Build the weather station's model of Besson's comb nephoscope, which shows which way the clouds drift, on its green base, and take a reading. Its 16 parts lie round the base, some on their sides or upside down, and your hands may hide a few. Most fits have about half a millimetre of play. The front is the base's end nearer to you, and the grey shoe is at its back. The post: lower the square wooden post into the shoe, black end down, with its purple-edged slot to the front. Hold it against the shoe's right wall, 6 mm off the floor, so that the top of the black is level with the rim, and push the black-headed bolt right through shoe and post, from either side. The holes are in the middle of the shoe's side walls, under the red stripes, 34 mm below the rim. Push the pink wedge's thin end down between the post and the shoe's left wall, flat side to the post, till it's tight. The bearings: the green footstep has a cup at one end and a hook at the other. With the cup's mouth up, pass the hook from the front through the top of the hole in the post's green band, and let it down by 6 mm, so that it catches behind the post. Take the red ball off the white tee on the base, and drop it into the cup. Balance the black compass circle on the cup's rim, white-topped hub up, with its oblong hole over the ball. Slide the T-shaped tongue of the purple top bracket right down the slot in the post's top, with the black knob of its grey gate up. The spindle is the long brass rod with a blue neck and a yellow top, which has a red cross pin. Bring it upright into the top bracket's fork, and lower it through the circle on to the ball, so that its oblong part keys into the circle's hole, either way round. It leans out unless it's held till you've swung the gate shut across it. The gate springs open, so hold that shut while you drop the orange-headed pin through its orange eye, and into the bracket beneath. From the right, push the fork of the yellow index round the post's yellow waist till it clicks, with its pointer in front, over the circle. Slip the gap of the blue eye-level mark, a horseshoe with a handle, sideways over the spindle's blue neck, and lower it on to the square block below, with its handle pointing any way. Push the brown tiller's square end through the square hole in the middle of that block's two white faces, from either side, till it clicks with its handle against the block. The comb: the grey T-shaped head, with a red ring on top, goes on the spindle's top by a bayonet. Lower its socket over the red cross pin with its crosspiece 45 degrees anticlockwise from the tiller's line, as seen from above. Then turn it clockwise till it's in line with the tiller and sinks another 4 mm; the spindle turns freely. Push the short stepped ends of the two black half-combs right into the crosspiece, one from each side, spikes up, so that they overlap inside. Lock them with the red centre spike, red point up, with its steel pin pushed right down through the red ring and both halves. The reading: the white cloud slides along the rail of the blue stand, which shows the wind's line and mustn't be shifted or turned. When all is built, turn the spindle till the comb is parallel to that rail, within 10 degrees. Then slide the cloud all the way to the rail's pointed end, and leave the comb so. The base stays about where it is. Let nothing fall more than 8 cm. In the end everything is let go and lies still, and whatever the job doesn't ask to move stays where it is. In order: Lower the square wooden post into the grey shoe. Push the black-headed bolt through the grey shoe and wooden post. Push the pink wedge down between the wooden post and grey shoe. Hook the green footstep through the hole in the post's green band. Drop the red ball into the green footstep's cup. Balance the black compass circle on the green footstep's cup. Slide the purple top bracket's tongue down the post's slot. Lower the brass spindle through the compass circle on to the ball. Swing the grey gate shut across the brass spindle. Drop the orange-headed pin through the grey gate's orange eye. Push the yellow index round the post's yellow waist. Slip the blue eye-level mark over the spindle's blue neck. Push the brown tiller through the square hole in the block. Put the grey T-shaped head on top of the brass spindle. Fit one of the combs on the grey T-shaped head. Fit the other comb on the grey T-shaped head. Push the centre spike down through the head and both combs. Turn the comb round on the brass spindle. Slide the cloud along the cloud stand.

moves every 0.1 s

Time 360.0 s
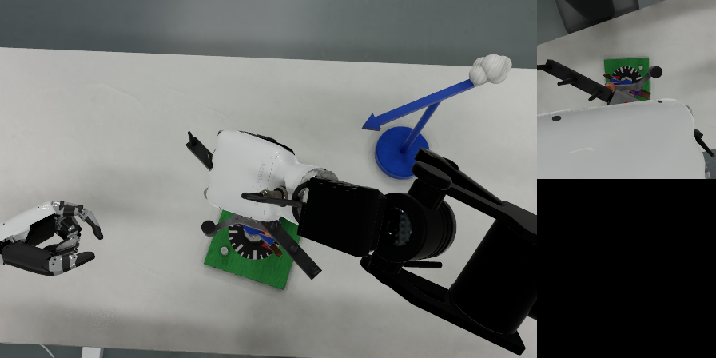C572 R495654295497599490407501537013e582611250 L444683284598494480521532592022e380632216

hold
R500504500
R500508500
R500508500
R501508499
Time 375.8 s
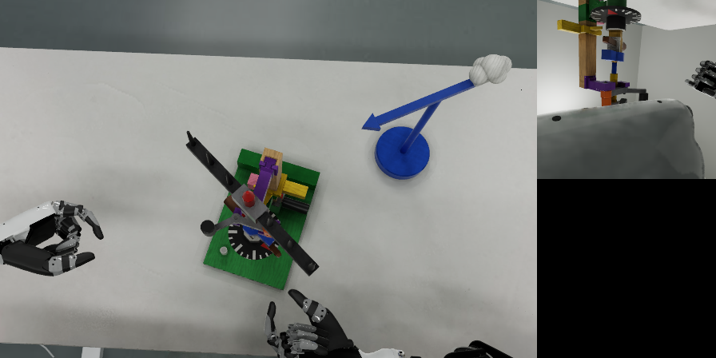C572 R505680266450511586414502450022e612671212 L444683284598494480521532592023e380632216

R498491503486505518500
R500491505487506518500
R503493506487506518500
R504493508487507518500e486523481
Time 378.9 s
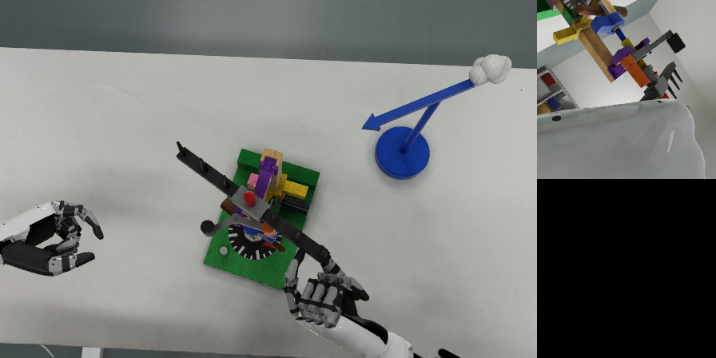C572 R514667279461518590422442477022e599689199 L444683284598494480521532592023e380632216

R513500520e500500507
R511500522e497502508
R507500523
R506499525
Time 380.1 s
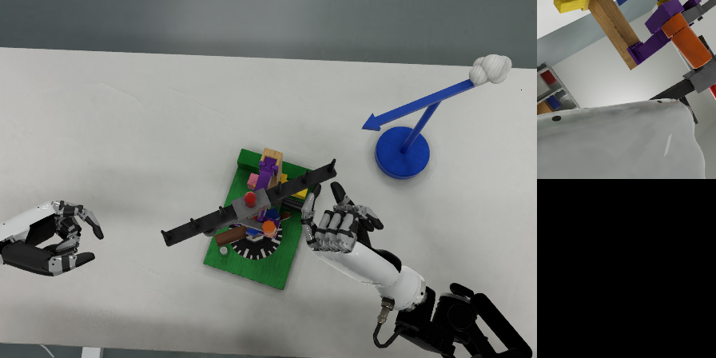C572 R519667300461518590421443477022e597690212 L444683284598494480521532592024e380632216

R499499504
hold
hold
hold
R501497496
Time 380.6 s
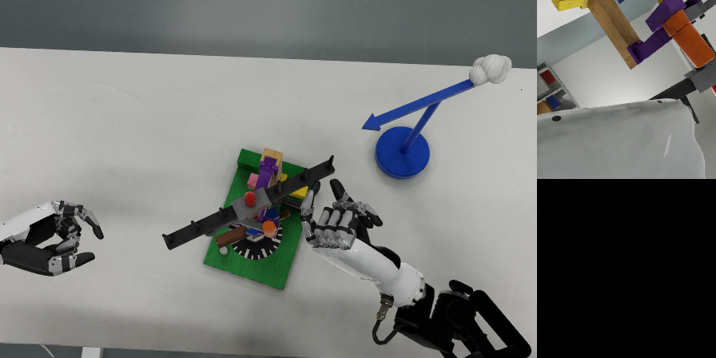C572 R519667301461518590421443477022e596690213 L444683284598494480521532592024e380632216

R502496491
R503491490
R503487492
R504490493500501497500
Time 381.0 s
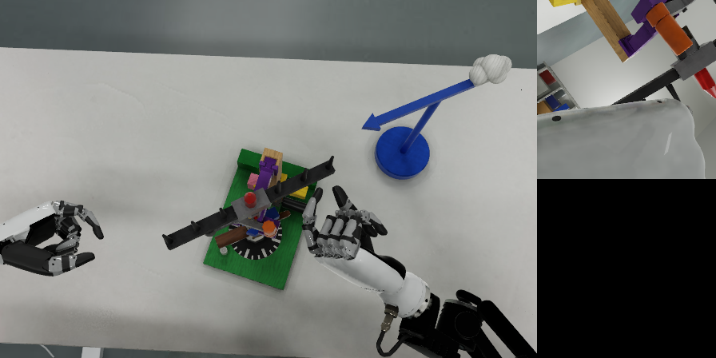C572 R519663297461518590421443477022e599688211 L444683284598494480521532592024e380632216

R506496494501503494500
R509506497503505488500
R511514498504506484500
R515517500505508481500
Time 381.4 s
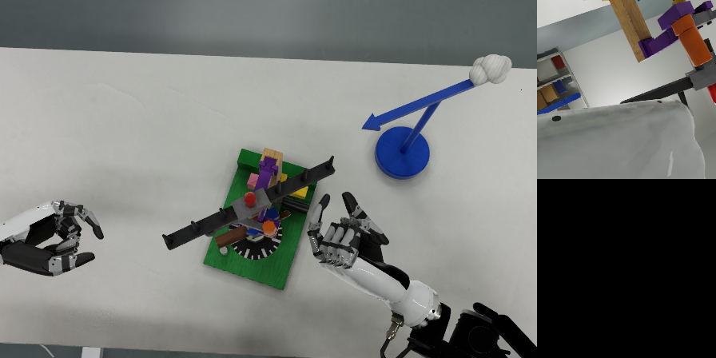C572 R522665296469520593412456481022e603685208 L444683284598494480521532592024e380632216

R517518501506509480500
R519516502506509480500
R520514503507509480500
R521511504508509479500
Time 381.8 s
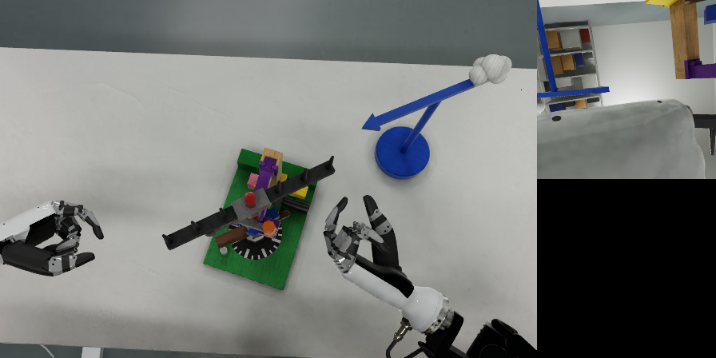C572 R529672297488518598401486490022e608681204 L444683284598494480521532592024e380632216

R522509505508508480500
R522506505509508480500
R523505506510508480500
R523501506510507481500
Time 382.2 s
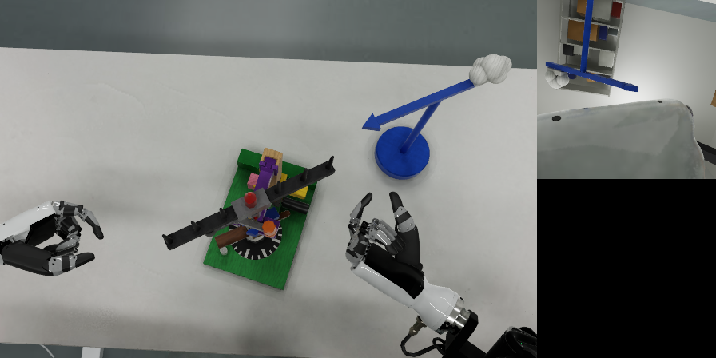C572 R539675299505504600402520504022e612675202 L444683284598494480521532592024e380632216

R523500507510508481500
R522498507511508481500
R522496508511507481500
R522494508511507481500
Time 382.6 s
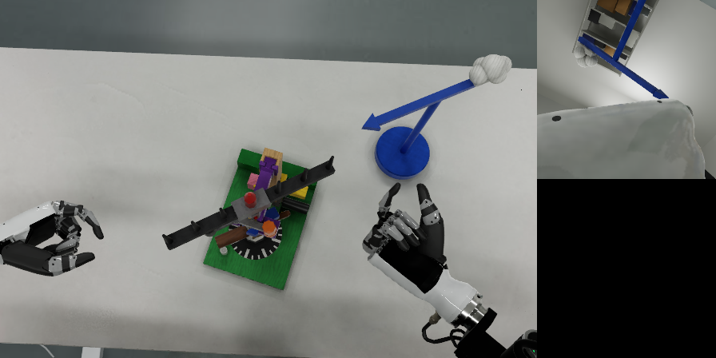C572 R548675303515486598413545520022e615670201 L444683284598494480521532592024e380632216

R522491508512507481500
R521489508512506481500
R521489508512506481500
R521488508512506481500
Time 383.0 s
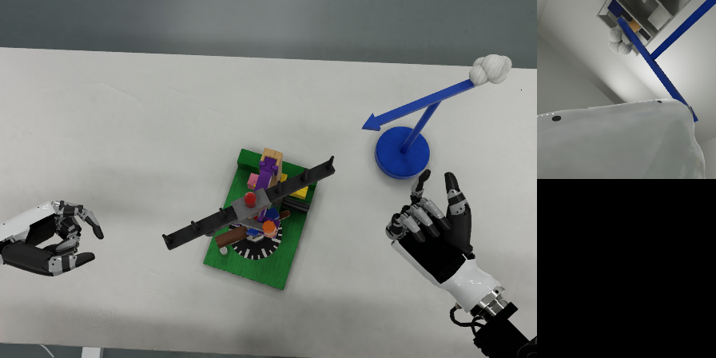C572 R556671305517467593429561534022e617665200 L444683284598494480521532592024e380632216

R520487508512506481500
R519486509513505481500
R518486508512505481500
R517486508512505481500
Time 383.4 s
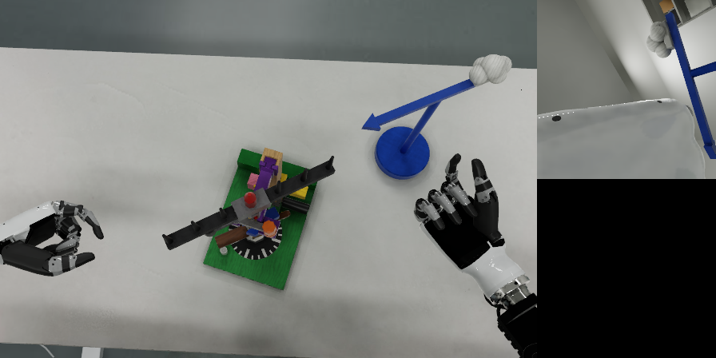C572 R565666309510445583455572553022e619661201 L444683284598494480521532592024e380632216

R516485508513505481500
R516486508512505481500
R515486508512504481500
R514486508512504481500
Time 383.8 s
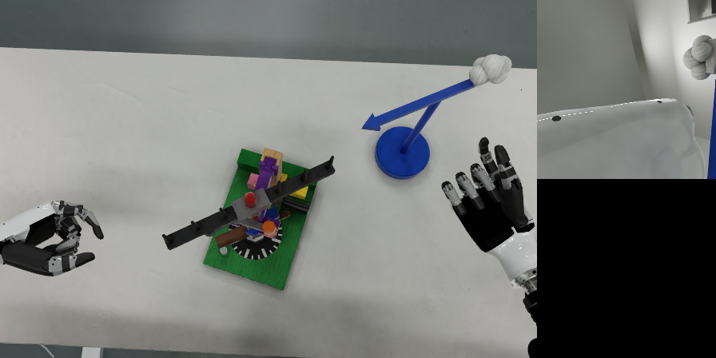C572 R571661312499432573476572566022e620658202 L444683284598494480521532592024e380632216

R514486508512504481500
R513487508512504480500
R513488509511504480500
R513489509511504481500
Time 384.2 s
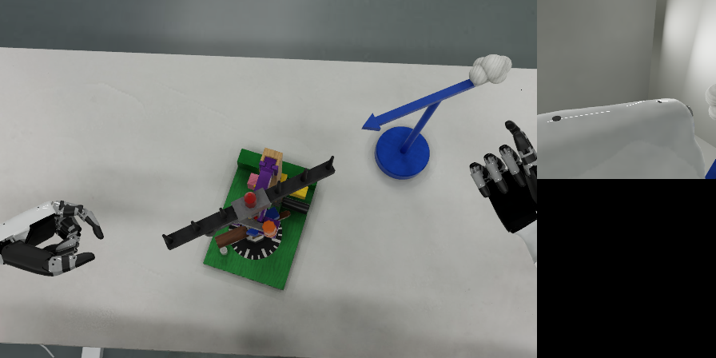C572 R577656316478424561504562579022e620655204 L444683284598494480521532592024e380632216

R513490509511503480500
R512492510511503480500
R512493511511503480500
R511495511510503480500
